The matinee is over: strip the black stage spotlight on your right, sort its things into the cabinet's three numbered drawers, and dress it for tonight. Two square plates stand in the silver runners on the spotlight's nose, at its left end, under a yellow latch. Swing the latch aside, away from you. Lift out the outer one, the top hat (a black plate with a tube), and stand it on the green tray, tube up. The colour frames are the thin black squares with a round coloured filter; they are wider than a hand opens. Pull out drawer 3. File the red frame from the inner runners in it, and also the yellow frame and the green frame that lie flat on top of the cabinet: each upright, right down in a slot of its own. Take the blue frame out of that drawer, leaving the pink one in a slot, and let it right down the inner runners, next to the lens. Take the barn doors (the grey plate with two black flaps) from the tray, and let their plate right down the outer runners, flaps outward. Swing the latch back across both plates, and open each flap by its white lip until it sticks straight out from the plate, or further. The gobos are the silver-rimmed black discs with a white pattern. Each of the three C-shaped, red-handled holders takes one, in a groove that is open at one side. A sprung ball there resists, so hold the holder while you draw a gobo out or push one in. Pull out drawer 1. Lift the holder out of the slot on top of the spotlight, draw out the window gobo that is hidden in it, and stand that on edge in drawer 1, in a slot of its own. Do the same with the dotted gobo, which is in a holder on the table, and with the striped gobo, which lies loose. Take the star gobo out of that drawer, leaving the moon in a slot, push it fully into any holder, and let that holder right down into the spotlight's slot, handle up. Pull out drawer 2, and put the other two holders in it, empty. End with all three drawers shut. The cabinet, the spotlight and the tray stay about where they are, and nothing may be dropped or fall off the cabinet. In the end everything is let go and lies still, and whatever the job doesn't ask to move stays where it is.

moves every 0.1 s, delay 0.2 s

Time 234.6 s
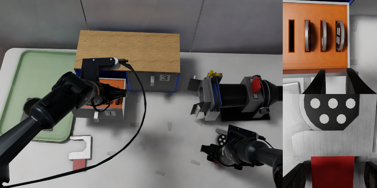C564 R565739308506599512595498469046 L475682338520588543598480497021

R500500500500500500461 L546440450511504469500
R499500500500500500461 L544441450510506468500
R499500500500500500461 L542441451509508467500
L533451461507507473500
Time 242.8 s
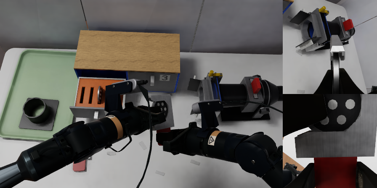C564 R511666304431565534573559535040 L508657317568552552569431480004

R502501501 L469474485
L472477486
L475479487
L483484491
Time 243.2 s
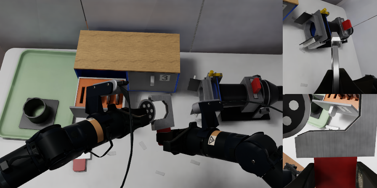C564 R511666305432565534573559534040 L498649313567552552569431480004

L489489496500500501496
L487504508499498506496
L481516519499496511496
L472532532499494519496
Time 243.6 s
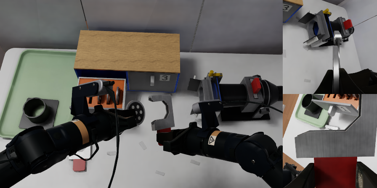C564 R511667305432565534573559534040 L493647312566554552571432481004

L467543540497493524496
L463550545496494527496
L461551546496494527496
L460549546496496526496
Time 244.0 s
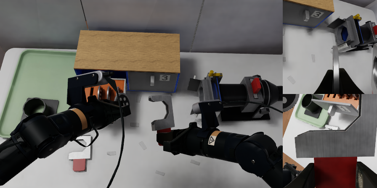C564 R512667305432565534573559534040 L483660324547569555586450489004

L459547546495497525496
L458547546494498524496
L458547546494499524496
L461547543495500521496
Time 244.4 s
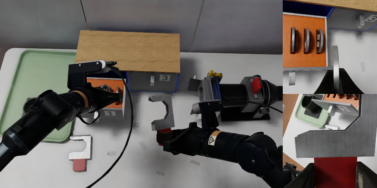C564 R512667305432565534573559534040 L470678340523582553597475496004

L463546540495500519496
L475543529497501513496
L485539520499501508496
L494528511500501504496
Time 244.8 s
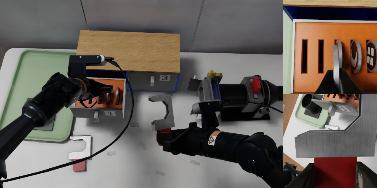C564 R512667305432565534573559534040 L457695352504588547600497498004

L498522504
L499512501
L500506500
L500502500
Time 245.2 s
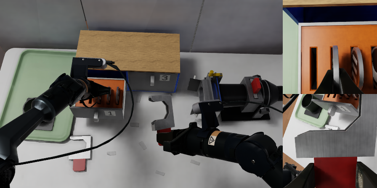C564 R512667305432565534573559534040 L456703355501588547600500496004

hold
L499502500
L499502500
hold
hold
